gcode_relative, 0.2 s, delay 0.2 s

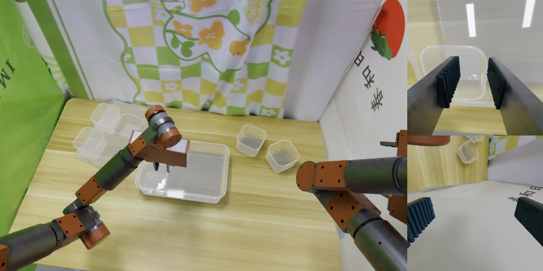R 383 -363 378, 56 0 -83, 83 0 56, 88. L 468 150 85, 1 6 -100, -5 -100 -6, 30. Camera 67 -24 953, 52 6 -85, 12 -99 0

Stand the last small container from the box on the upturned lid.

T2 G91 G1 X0.3 Y0.0 Z0.5 A0.0 B0.0 C0.0 S29.8
